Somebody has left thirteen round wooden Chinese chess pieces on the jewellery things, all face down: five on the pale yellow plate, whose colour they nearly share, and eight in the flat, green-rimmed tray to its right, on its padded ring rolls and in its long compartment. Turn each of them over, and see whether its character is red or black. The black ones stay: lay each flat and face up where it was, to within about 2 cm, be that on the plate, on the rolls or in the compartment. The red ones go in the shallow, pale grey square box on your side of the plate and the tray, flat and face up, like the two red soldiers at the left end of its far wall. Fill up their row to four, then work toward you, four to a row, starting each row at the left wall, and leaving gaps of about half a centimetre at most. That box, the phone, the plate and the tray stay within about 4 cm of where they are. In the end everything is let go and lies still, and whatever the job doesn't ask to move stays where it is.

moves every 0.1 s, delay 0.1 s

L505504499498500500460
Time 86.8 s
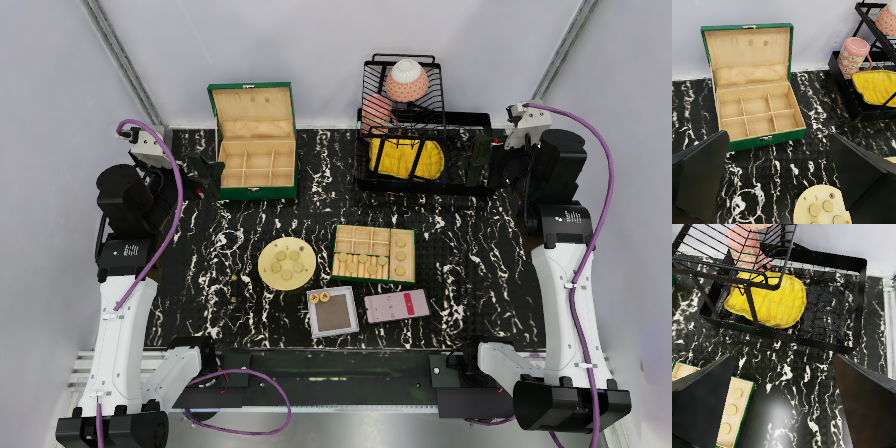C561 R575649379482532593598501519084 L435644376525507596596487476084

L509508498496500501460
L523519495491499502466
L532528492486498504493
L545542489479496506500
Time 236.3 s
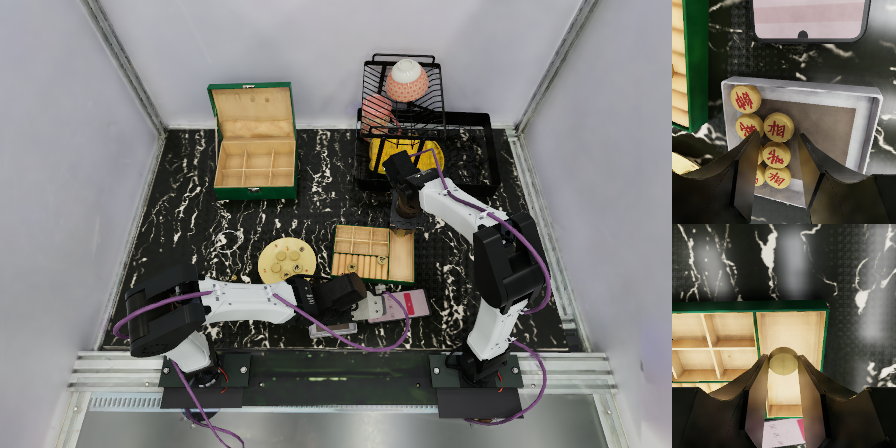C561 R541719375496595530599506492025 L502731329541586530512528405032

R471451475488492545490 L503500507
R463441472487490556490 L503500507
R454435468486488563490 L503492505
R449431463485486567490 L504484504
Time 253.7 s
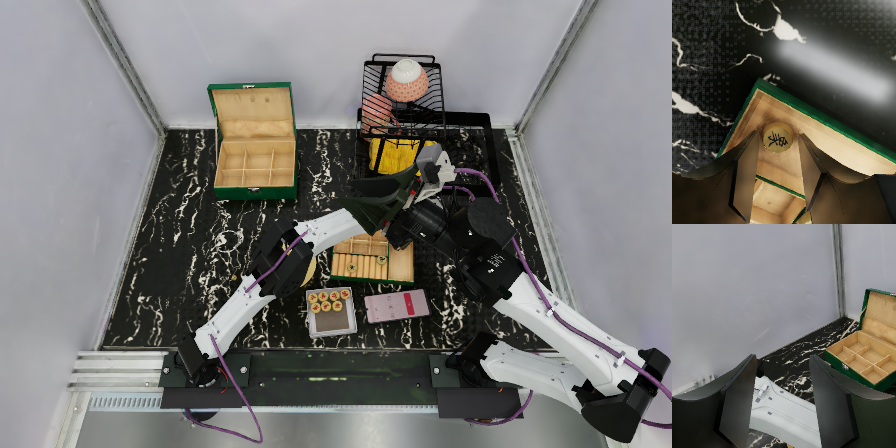C561 R505628345416473547543521588044 L546731375548585520542497409032

L500499501
hold
L500489500
L500478499
L500462500
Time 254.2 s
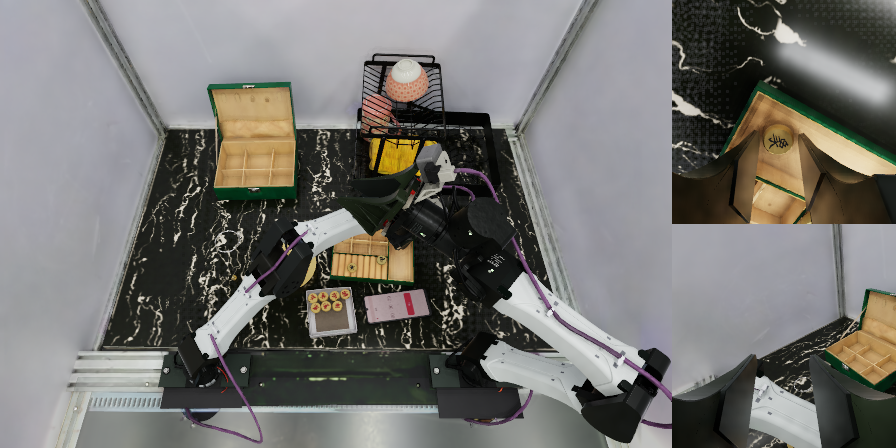C561 R505628345416473547543521588044 L546731375548585520542497409032

L500448500
L491457498499499501500
L479477494497497504500
L453501488493494508509
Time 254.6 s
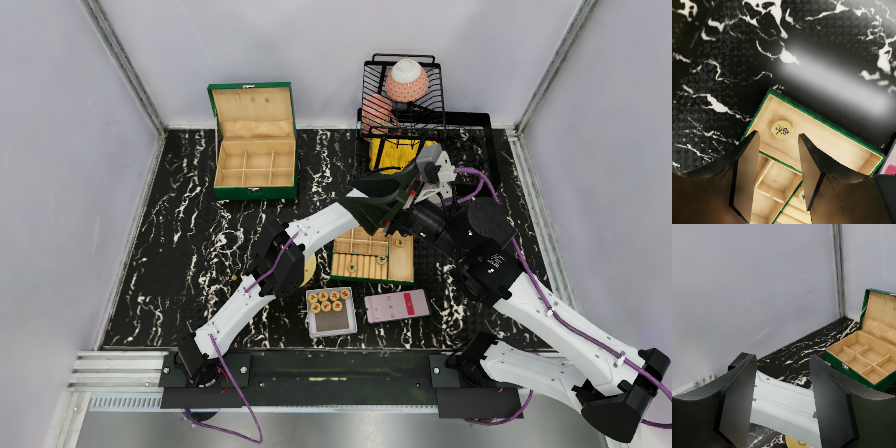C561 R505628345416473547543521588044 L548714376553582523542498409032

L435507487493490509509
L417500491494485507507
L413488501498481503500
L412484505500480501493
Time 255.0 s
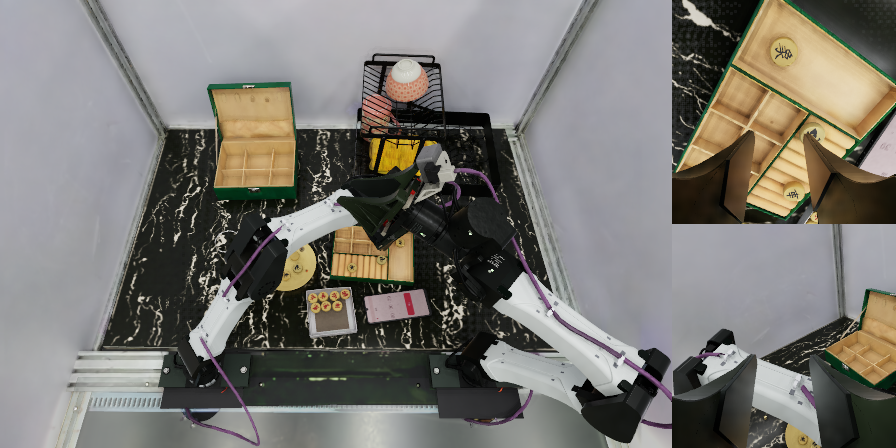C561 R505628345416473547543521588044 L524719369539590518551495414041

L412488503500480502493
L411496499498480503495
L410502495496481505500
L418505495496483505500
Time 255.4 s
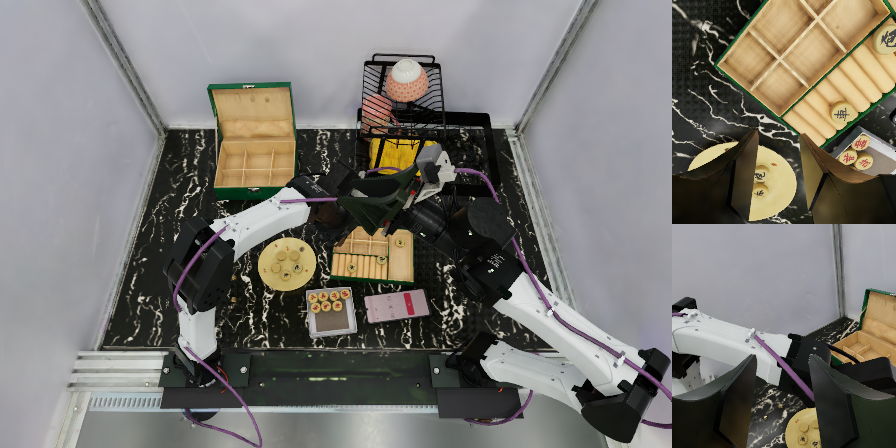C561 R505628345416473547543521588044 L495715368533591525567496426034

L427505495496485505500
L449513496497490504500
L466521496497494504500
L482528497497497503500
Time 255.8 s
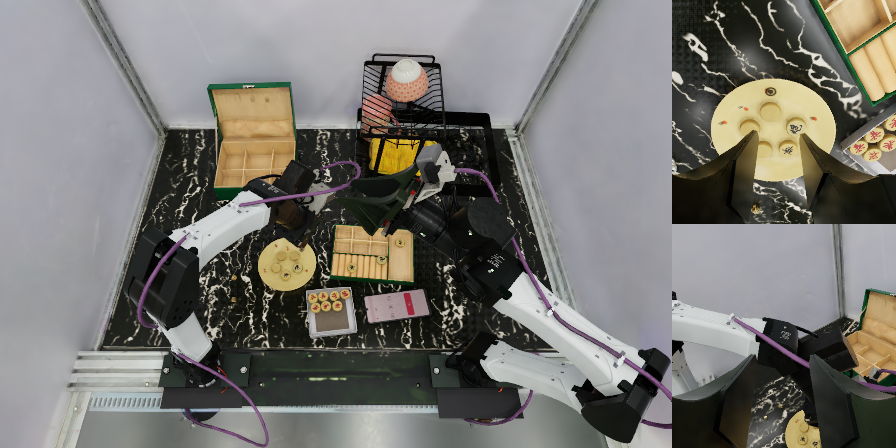C561 R505628345416473547543521588044 L477716368527592527577497436034

L491530499498499502500
L495523501
L496517503
L496513503
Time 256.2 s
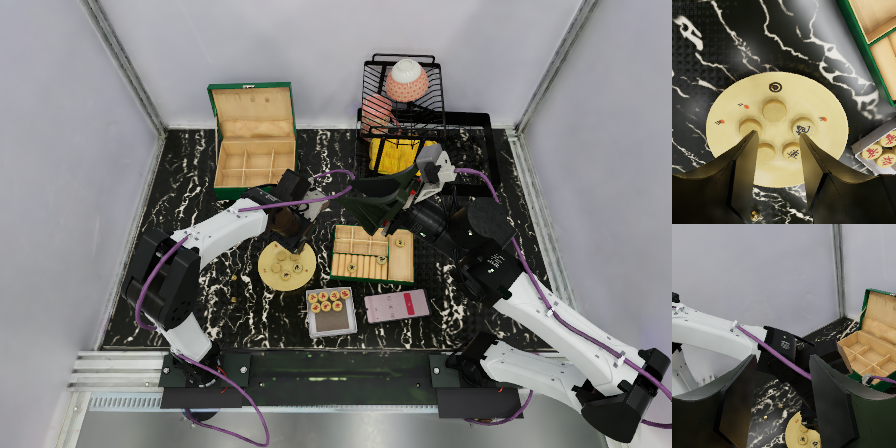C561 R505628345416473547543521588044 L476721367527592528577497436034

L495511502497500502500
L494512500496500503500
L493512499496500503500
L494512498496500503500
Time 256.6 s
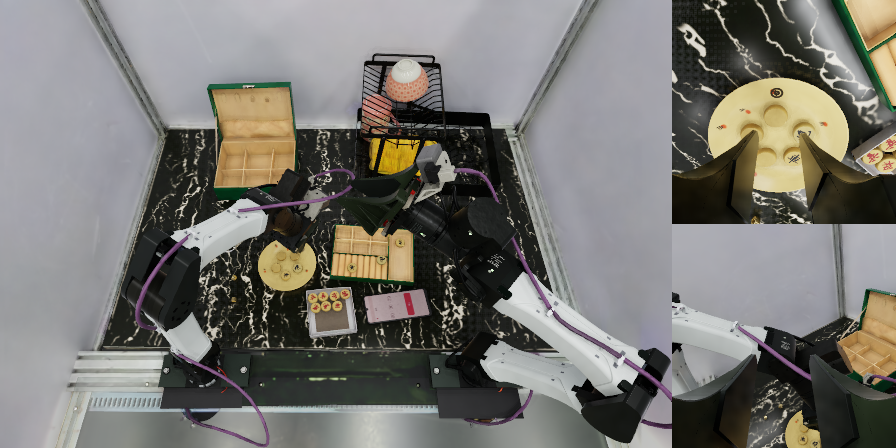C561 R505628345416473547543521588044 L476721368527592529577497436034

L494511498496500503500
L496509498497500502500
L497505498
L498501498
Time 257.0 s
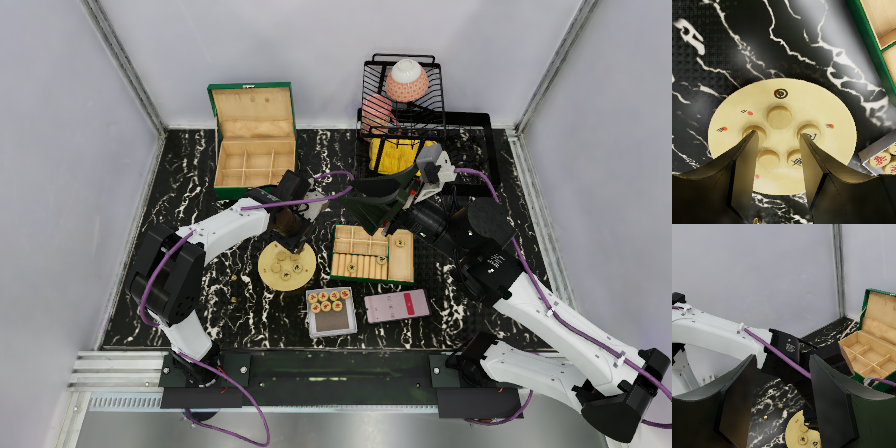C561 R505628345416473547543521588044 L475724368525593526577497436034

L499500498
L499500498
L499500498
L499500498
L499500498
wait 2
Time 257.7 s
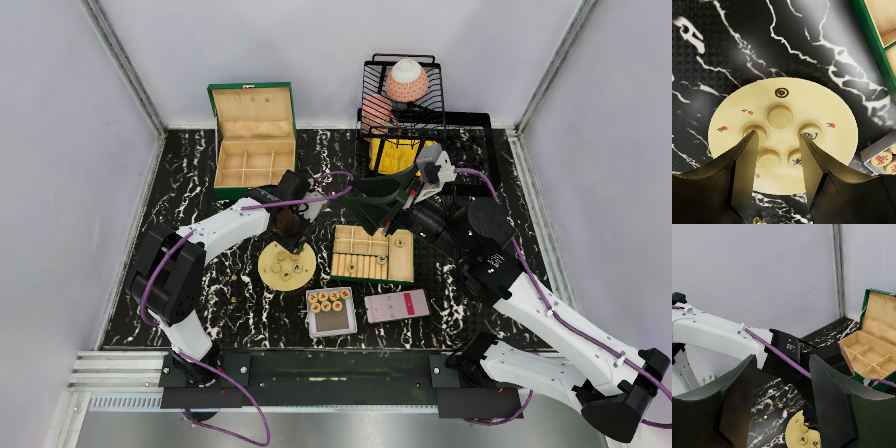C561 R505628345416473547543521588044 L474724368525593526577497436034

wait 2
L500504499
L500507500
L501514500
L503518504
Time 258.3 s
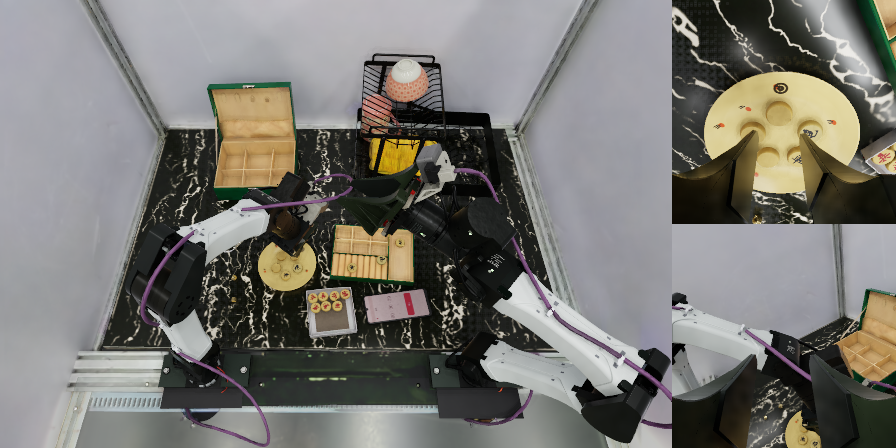C561 R505628345416473547543521588044 L473726366524594524577497437034

L504518506
L505517507
L505512508
L506508508503499499500
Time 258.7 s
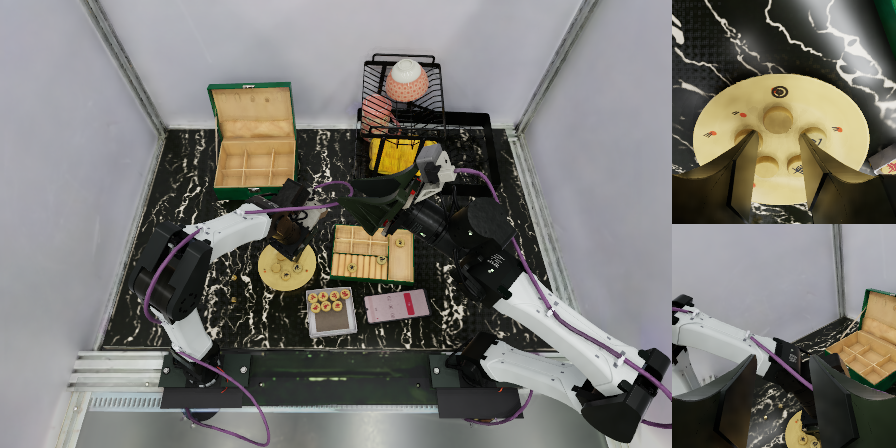C561 R505628345416473547543521588044 L473731365523594523577497437034

L506505508
L505505506
L504504505
L504503505
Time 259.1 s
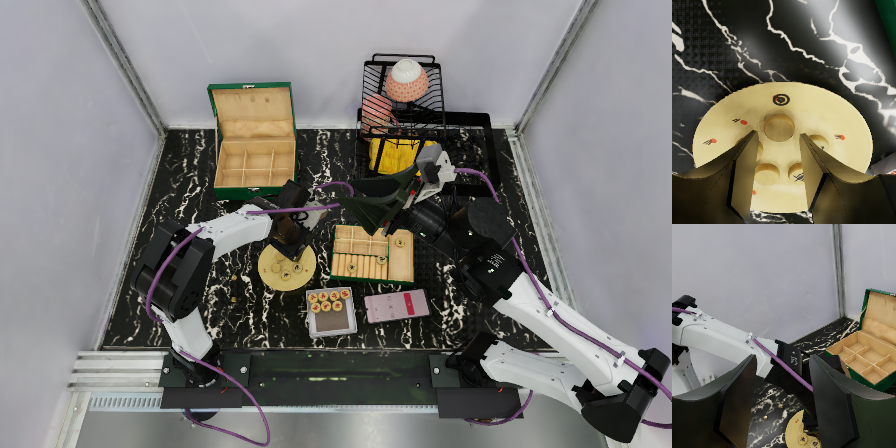C561 R505628345416473547543521588044 L473731366524594524577497437034

L504503505
L504502505
L504502504
L503501503
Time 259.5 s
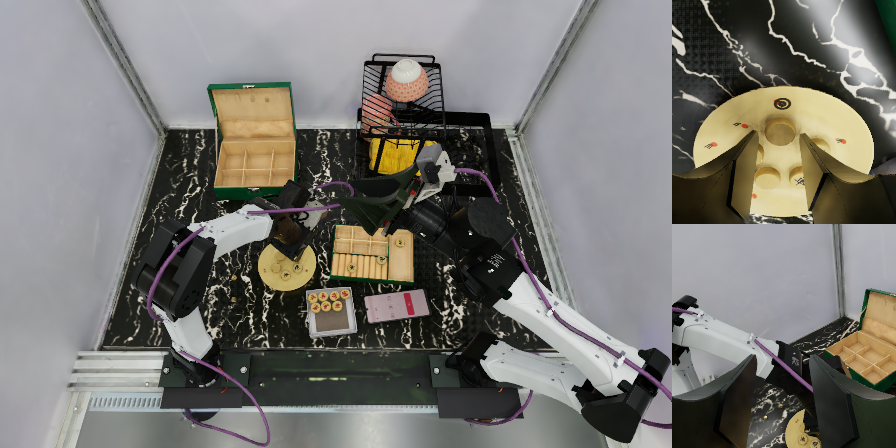C561 R505628345416473547543521588044 L473732367524594525577497437034

L503499502
L502499501
hold
hold
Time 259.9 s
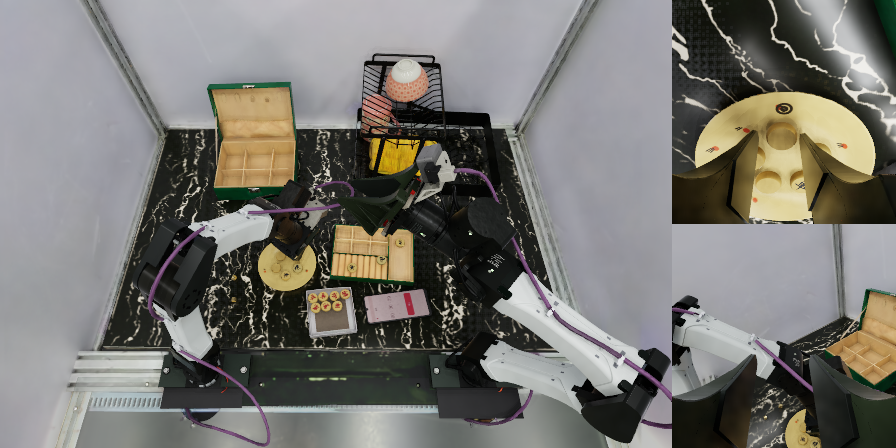C561 R505628345416473547543521588044 L474732368524594526578498437034

hold
L501499500500500500482
L501499500500501500482
L501499500500501500486
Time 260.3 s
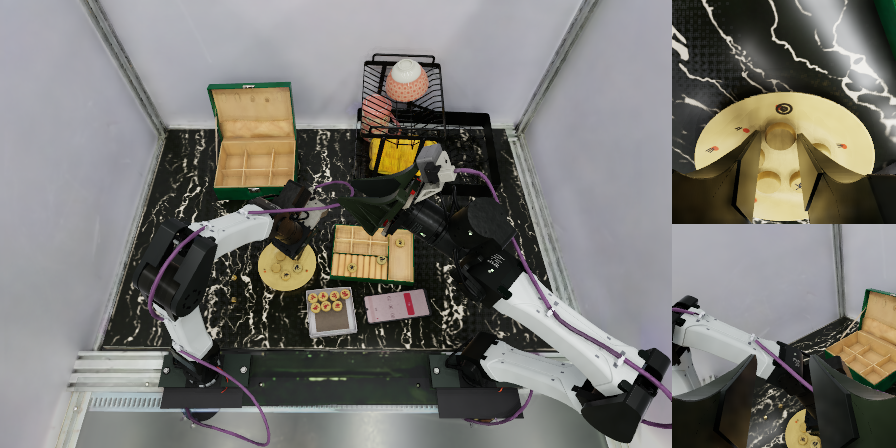C561 R505628345416473547543521588044 L474732368524594526578498437024

L500499500500501500492
L500499500500501500492
L500499500500501500492
R500506500500500500527 L500491500
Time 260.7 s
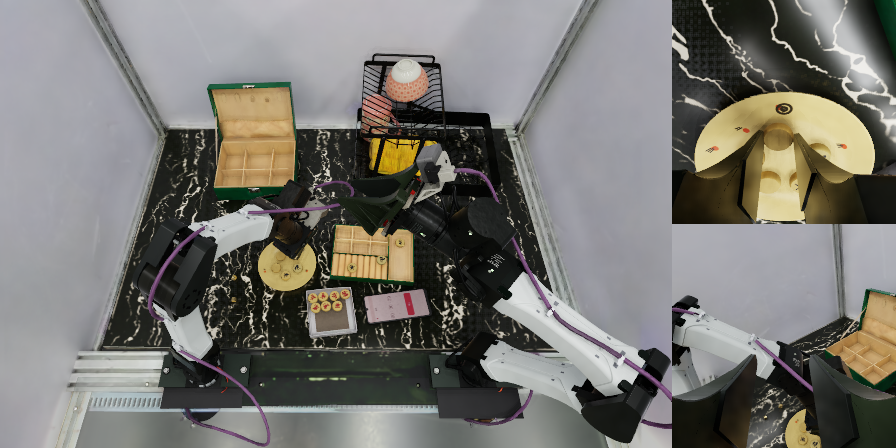C561 R505628345416473547543521588044 L474732368524594526578498437024

R500512500500500500527 L501483500
R500529500500500501519 L501471500
R500548500 L501460501
R499568501499500500500 L502459498498499496490
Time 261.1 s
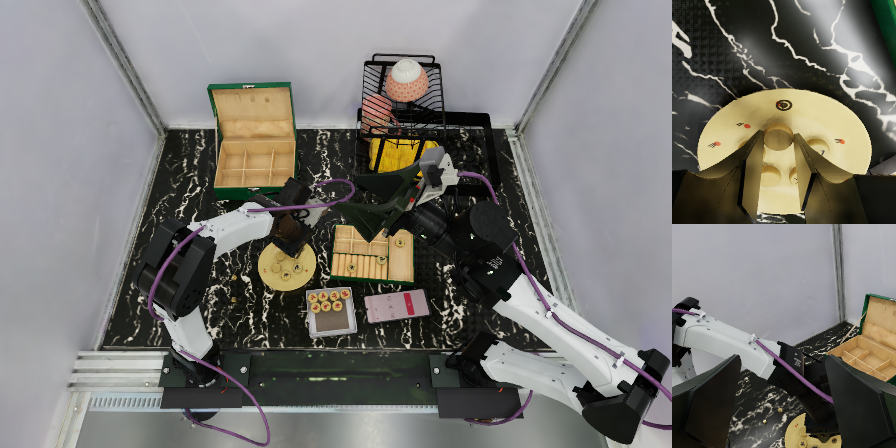C561 R506632344417471547542520588071 L474729368523594525578497437024

R498572502 L502461495496498492490
R499570501502500502500 L506460489488496483490
R500565499504500504500 L510458485480493474490
R500560499504500505500 L515447481471489462490
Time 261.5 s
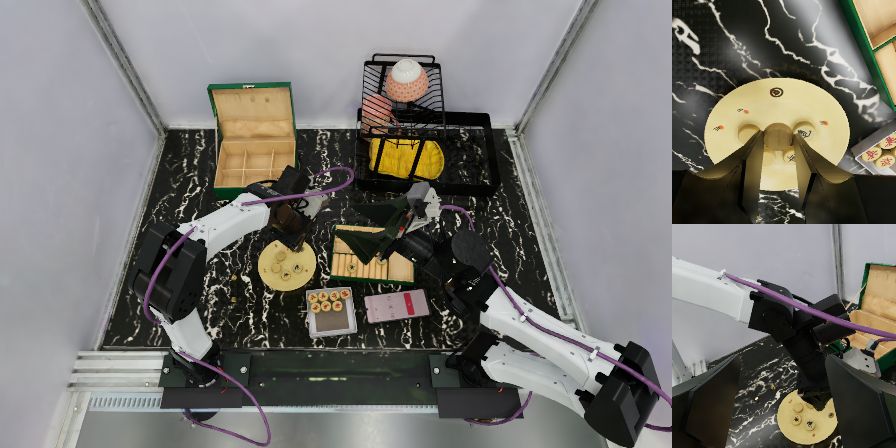C561 R505653345416473547543521588071 L476721368529593521578489438024

R501558499504500505500 L522439477465488454490
R502541497504501505500 L528434470459488448490
R504527496505501505500 L532431466457489445490
R505507495505501506500 L534430465454489443490
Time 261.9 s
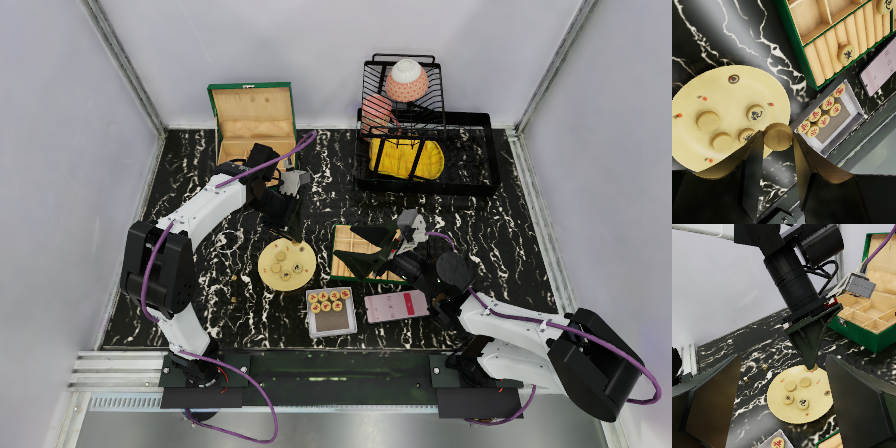C561 R504674345416473547542521588071 L479705365566575501570439462024

R505500497504501505500 L533428467453489441490
R504502498502501502500 L530430469454489443490
R502508499 L526431473458490446490
R493515504 L526429480471492454490
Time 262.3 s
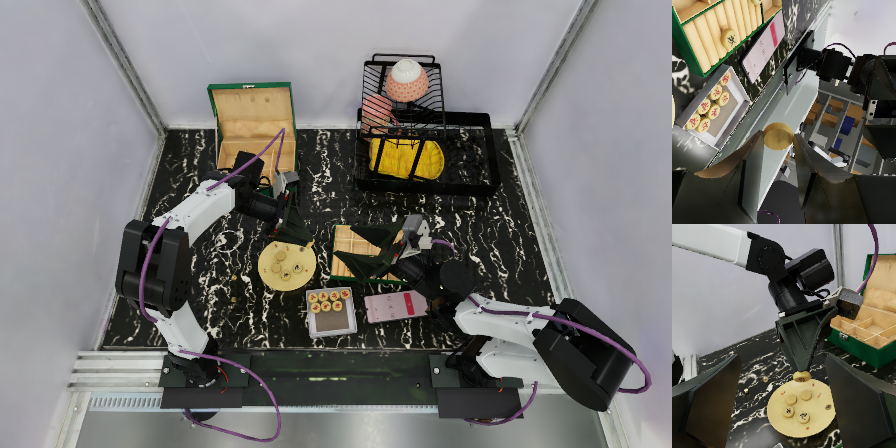C561 R505670345418465545541518589071 L487696356593535490536407510024

R485518508497501497500 L526426486482495459490
R478518511497501497500 L527435483489499467490
R476508513 L528446476491501473490
R483497511502502502500 L524452470493503478490
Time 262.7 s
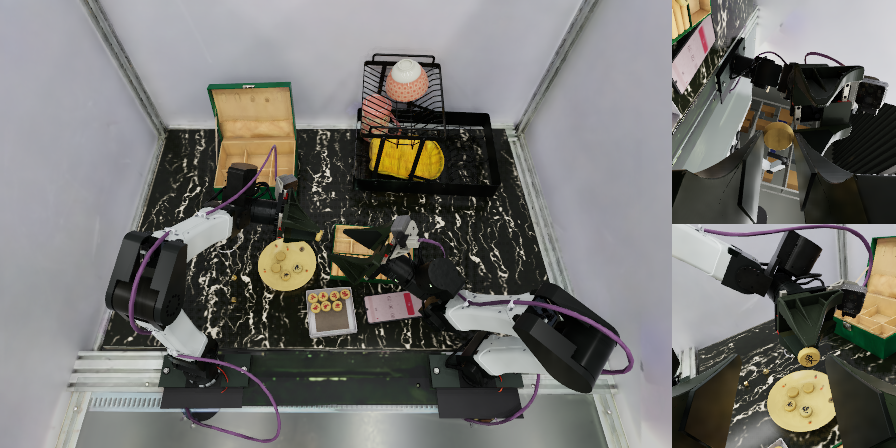C561 R499676347416471546541520589071 L492688359599514496515404523024

R491495508502502502500 L519456470496504482490
R498497505502502501500 L512461475499503486490
R500498503 L505468484501502490490
R500499503 L500476494504500493490
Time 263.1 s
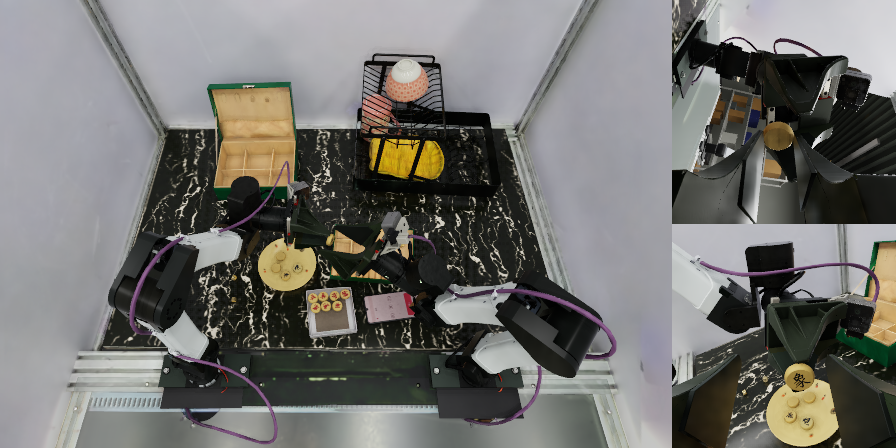C561 R497675348417468545541520589071 L498681352600502492504404529024

R499500503 L498484495504500496490
R499501503 L498490495503500497490
R499501503 L498493495
R500502502500501500476 L498494496
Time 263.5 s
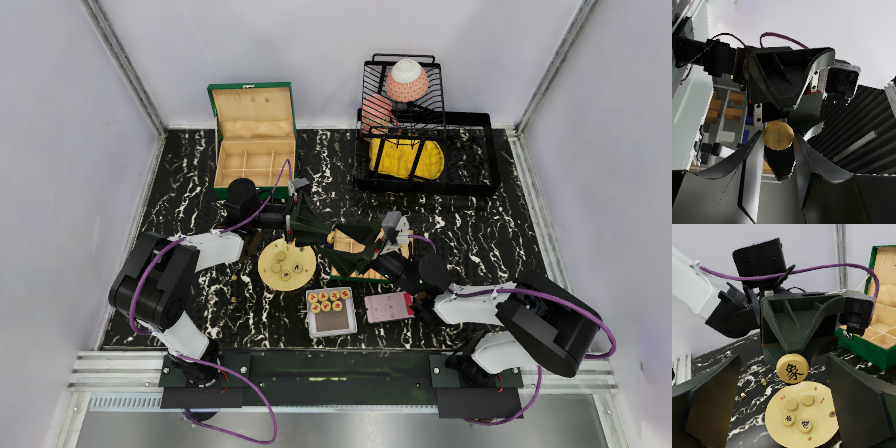C561 R497674349417468546542519589071 L498678352600499492501404528024

R500502501499500500476 L498495497
R500501500500500500483 L499497498
hold
hold
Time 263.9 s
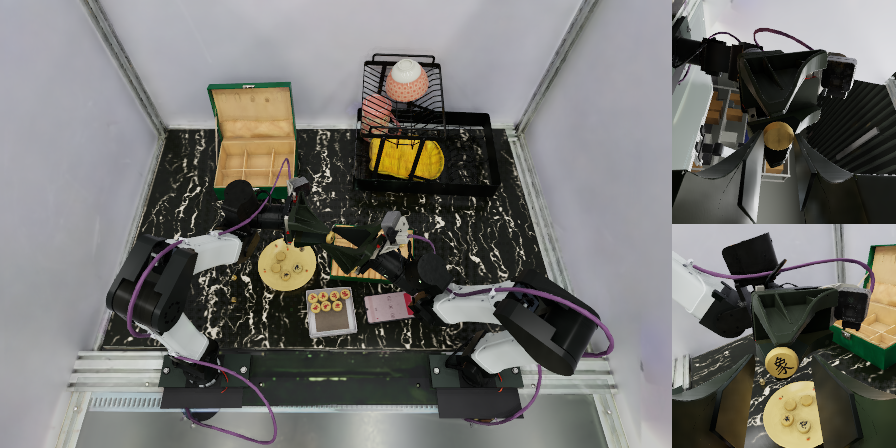C561 R497675349417468546542519589047 L498677351600498492500403525024

L500502500
hold
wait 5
R500501500499500500468
R500501500499500500468
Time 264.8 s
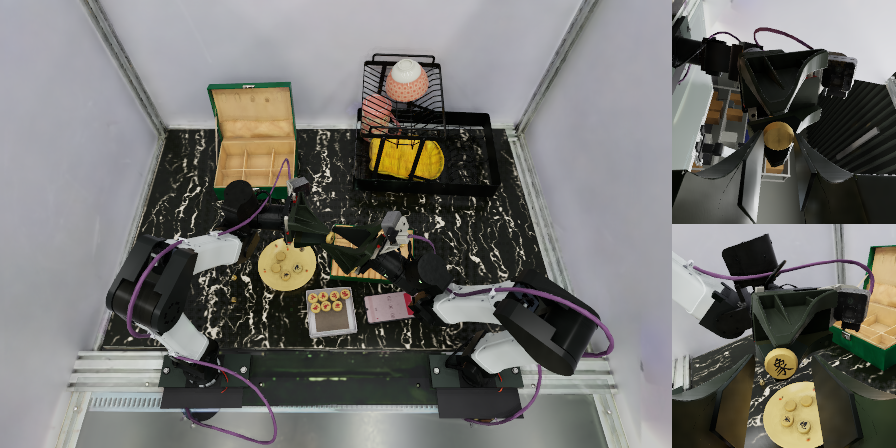C561 R497674349417468546542519589038 L498677351600498492500403526024

R500501500499500500478
R500502500499500500492
R500501500499500500492
R500502500499500500492
L500501500500501500521
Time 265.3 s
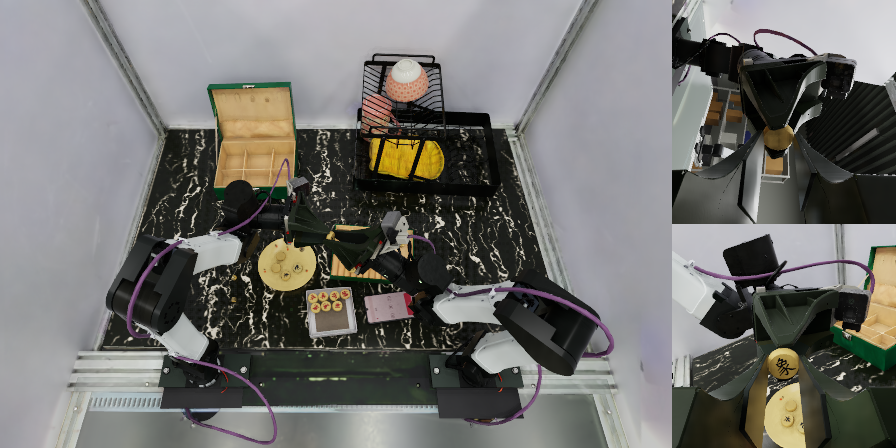C561 R496674349417467546542519589025 L498677351600498492500403526024

L500501500500500500521
L500501500500500500518
hold
hold
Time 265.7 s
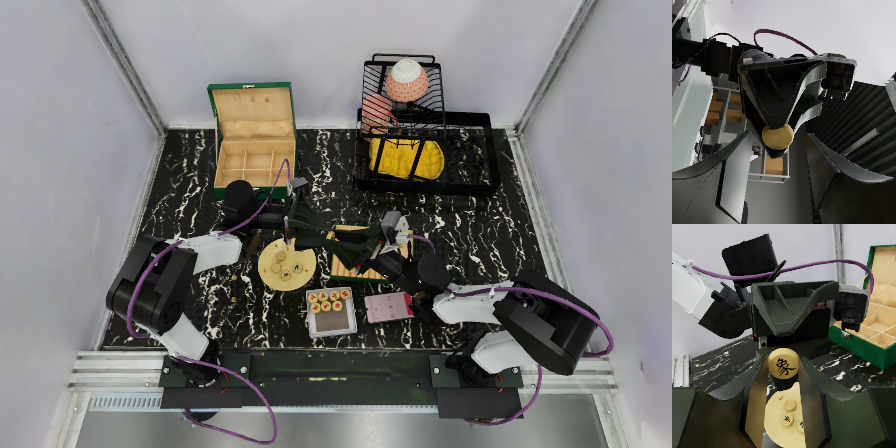C561 R497675349418468546542519589025 L498677351600498492500403526044

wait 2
R503500498 L493501504
R505500497 L486502507
R509500495 L474503513500500501500
R512499494 L465504518500499502500
R512500494 L461509517499496509500
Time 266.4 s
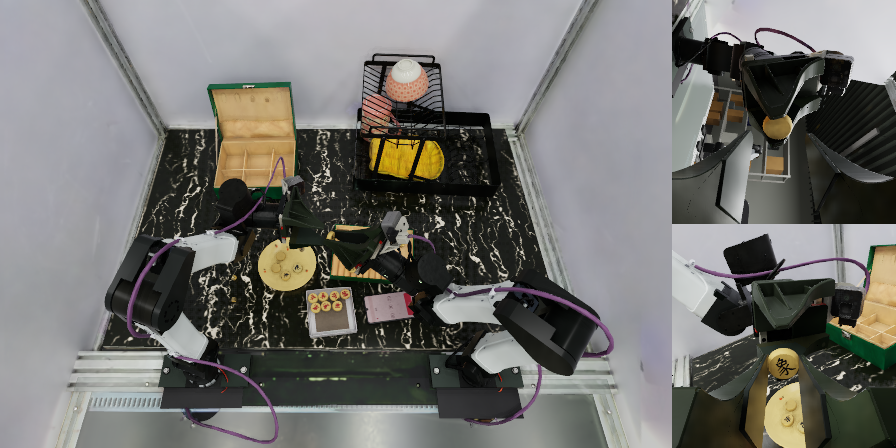C561 R497674349418467546542519589025 L493677353600498493500403525044

R510501495 L462512513498494516500
R506505496 L455515509497489529500
R505508498499499497490 L443520504496484541500
R504508498499500497490 L423531505493477556500
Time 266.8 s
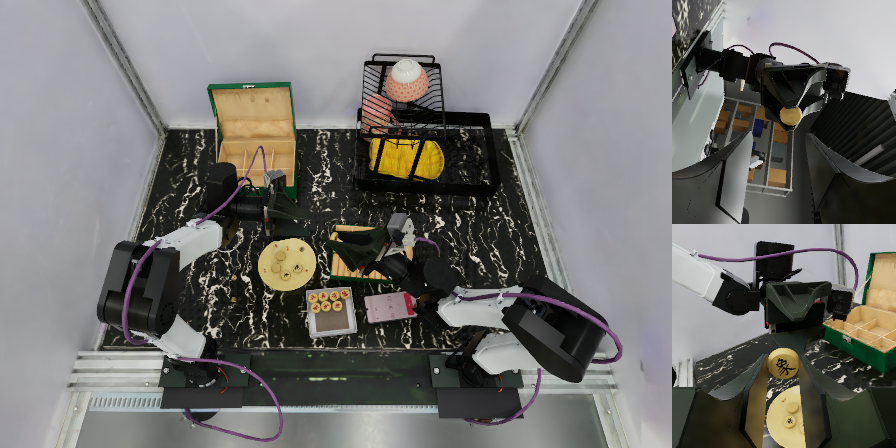C561 R498672347418465546542519589025 L485680360600508500508404525044

R504508498499500497490 L404540505491470571500
R501512500497500493490 L388545500488467583500
R496516503495499489490 L376548493486465592500
R485527511490499477490 L368550486482465596500
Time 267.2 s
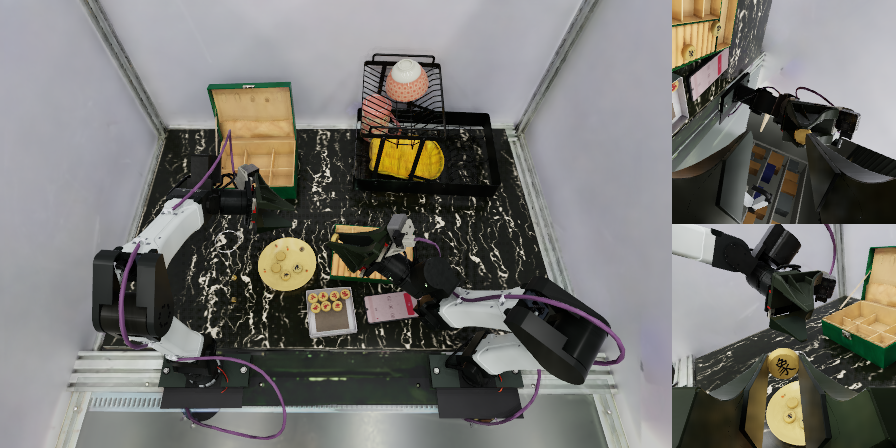C561 R499675347417469547542520588025 L469687370586545526535413534044

R474538518486499466490 L368550481479466595500
R462547525481498454490 L382546481479469584500
R458560526477498446490 L395541488482471574500
R458578524472498438490 L415528496488475558500
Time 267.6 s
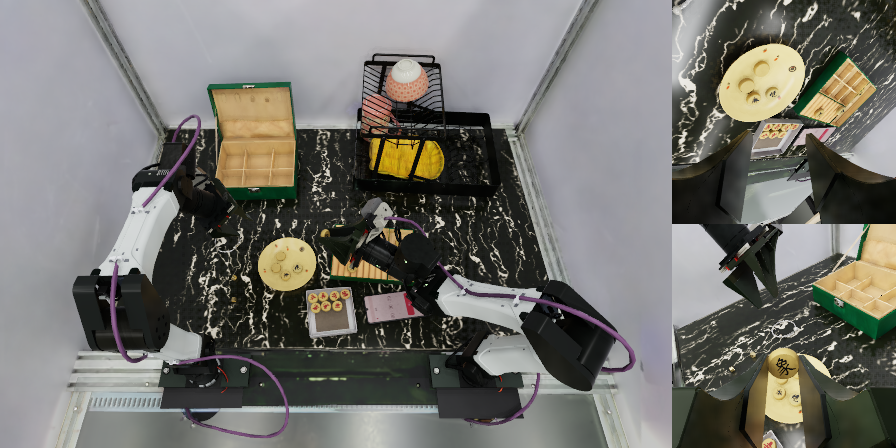C561 R489679355413501549548518586025 L436700367518593531572466561044

R462596520469497432490 L436517503493480545500
R471600517468498430490 L457506505497485530500
R477592516470498430490 L472500506500489519500
R487580509474498439490 L483496505501492511500
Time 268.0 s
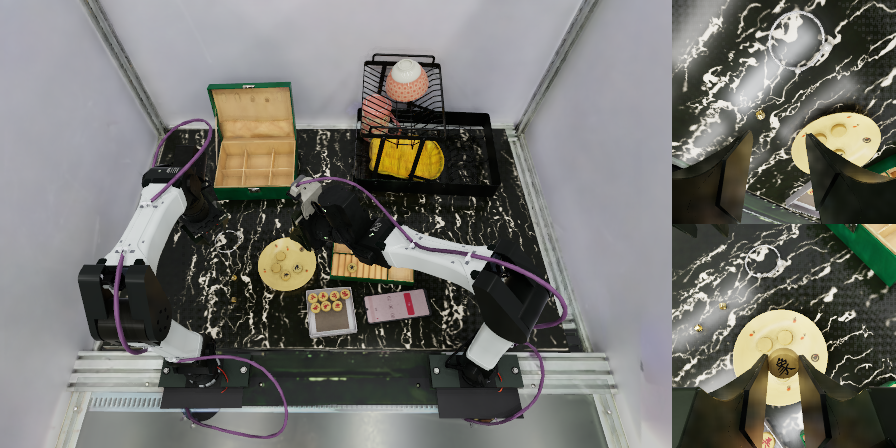C561 R472701365429559539555512583025 L423705366482595525570495571044

R497570502477498446490 L489495505501494507500
R512560492483498459490 L493495504501495505500
R521549487489498471490 L495495504501496504500
R524533485494498482490 L496495504501496503500
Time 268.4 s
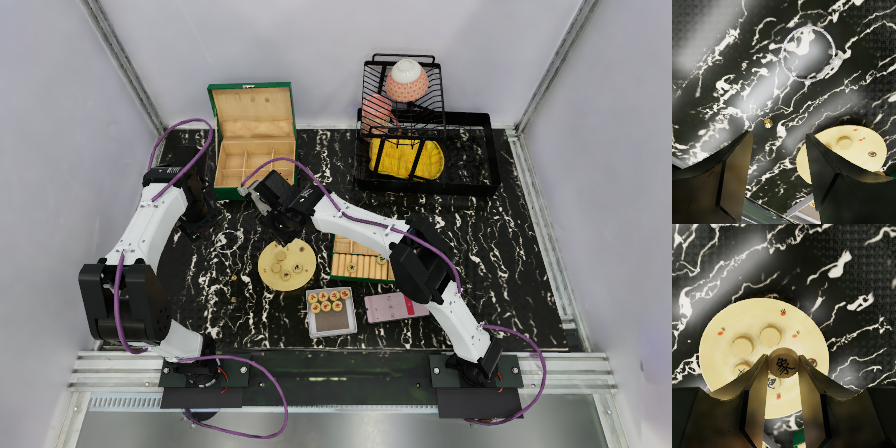C561 R468721368459588524557505582025 L421705366478594525569497572044

R513519492498498491490 L496495504501497503500
R505512496500498495490 L497496504501497503500
R504512496500498496490 L498498502
R502510497500498496490
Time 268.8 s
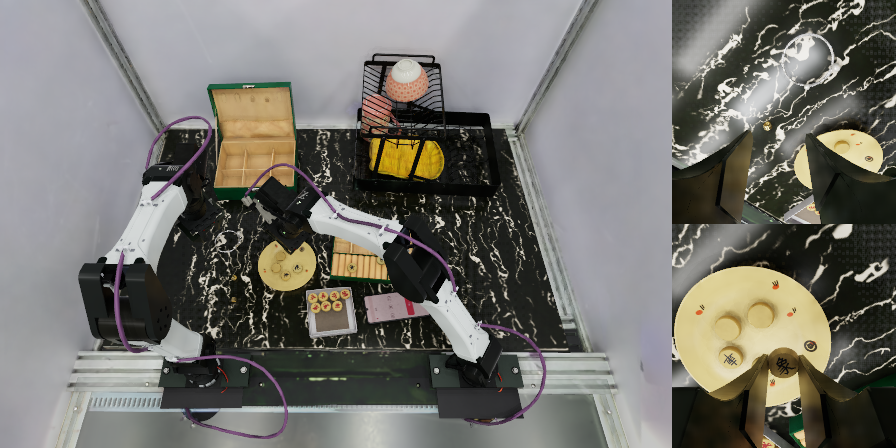C561 R470723367464590522558503582025 L420703367475594525567498574044

R502509497500498497490
R502509497500498497490
R501508497500498497490
R501508497500498497490
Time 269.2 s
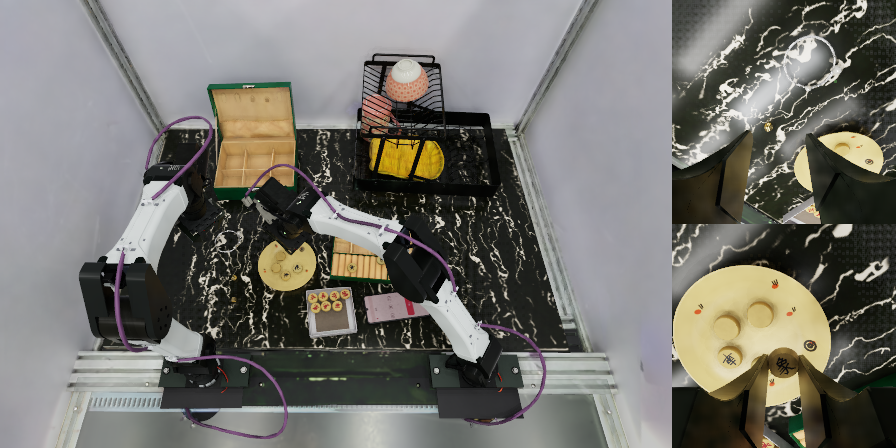C561 R470723367464591522557503582025 L420704367474593525566498575044

R501508497
R501506498
R502503499
hold
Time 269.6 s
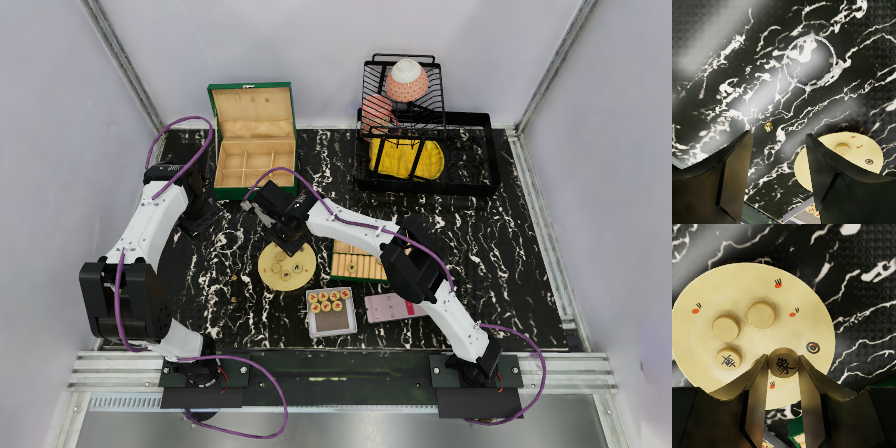C561 R470725366465591522556502583025 L420704367474593525566498575044

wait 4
R501502500
R501504500
R501510501
R499512502
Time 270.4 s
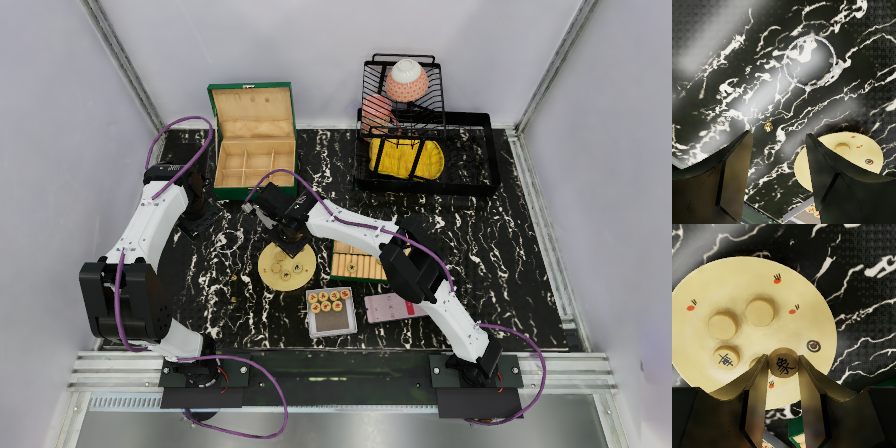C561 R471727365467592521556501583025 L420704367474593525566498575044

R497512504
R494511505502501503490
R493508506502501503490
R493507506502501503490
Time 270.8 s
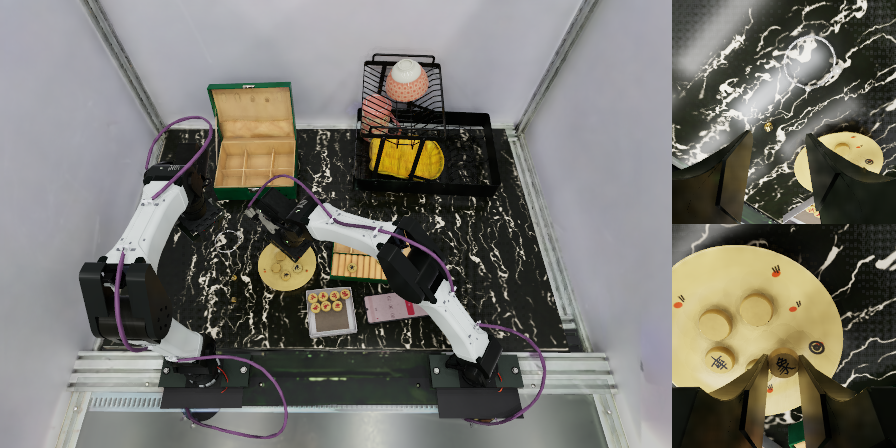C561 R473731364468593520556501583025 L420704367474593525566498575044

R493504506502501503490
R494502505502501503490
R495501505502501503490
R495501504
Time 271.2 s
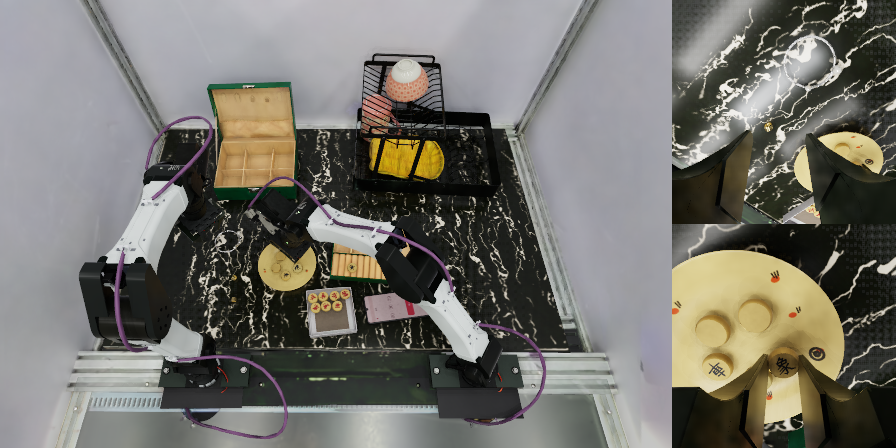C561 R472732365468592521556501583025 L420704367474593525566498575044

R495500504501501502514
R495498504501500502507
R496498503501500502505
R497498503
